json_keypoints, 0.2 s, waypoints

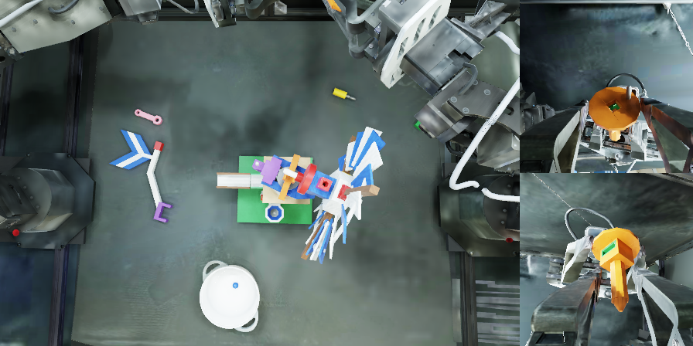R 215 -62 399, 76 64 -13, 7 -28 -96, 27. L 251 -38 396, 19 -98 5, 2 6 100, 47. Camera 2 -4 694, 9 2 -100, 1 -100 -2
{"right": {"points": [124.4, -139.3, 415.2, 213.3, -55.7, 421.6, 216.7, -68.9, 376.9]}, "left": {"points": [228.4, 79.4, 389.2, 251.3, -36.4, 429.3, 250.0, -40.4, 362.0]}}

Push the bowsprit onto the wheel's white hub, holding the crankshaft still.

{"right": {"points": [124.5, -139.3, 415.3, 214.1, -58.2, 412.5, 216.1, -66.6, 384.5]}, "left": {"points": [228.2, 79.4, 389.0, 250.6, -37.7, 406.9, 250.2, -39.0, 384.0]}}
